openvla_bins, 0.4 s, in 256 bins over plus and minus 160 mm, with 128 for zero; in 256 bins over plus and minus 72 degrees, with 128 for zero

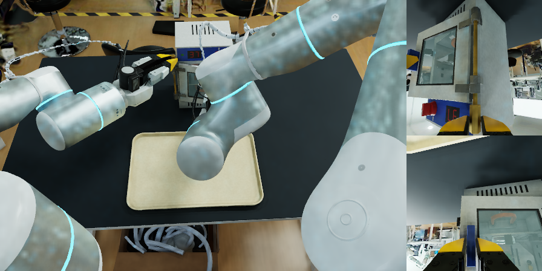R 58 -128 1034, 16 -35 92, -98 -16 11, 10. L -90 -218 979, 63 -47 61, -76 -51 40, 13. Camera 857, 1 -62 -79

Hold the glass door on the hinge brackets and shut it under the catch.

128 128 128 128 128 128 0 127 130 130 128 128 128 0
